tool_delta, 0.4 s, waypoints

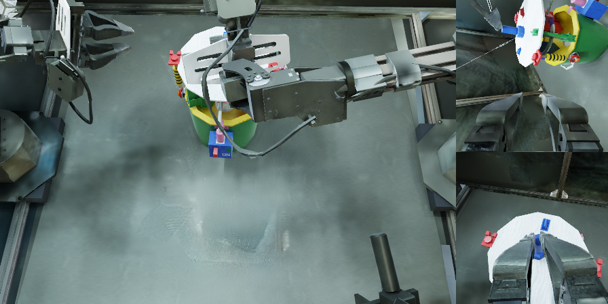R -12 543 464, -21 49 85, 97 0 24, 5. L -178 575 495, 84 41 35, -32 90 -29, 26. Camera 836, -1 90 44, 100 1 0

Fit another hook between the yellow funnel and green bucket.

R497500502499498500499 L505492494485495465501
